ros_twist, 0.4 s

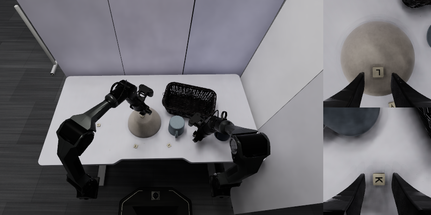R 258 -227 36, 22 24 -94, 72 -69 0, 36. L 344 67 134, 15 -10 -98, -57 -82 0, 36. Camera -142 -29 946, 53 -1 -85, -1 -100 0

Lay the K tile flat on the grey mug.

right_twist: {linear: {x: 0.000, y: 0.000, z: 0.000}, angular: {x: 0.00, y: 0.00, z: 0.00}}
right_gripper: {position: 0.037}
left_twist: {linear: {x: 0.002, y: 0.000, z: 0.000}, angular: {x: 0.00, y: 0.01, z: -0.01}}
left_gripper: {position: 0.037}
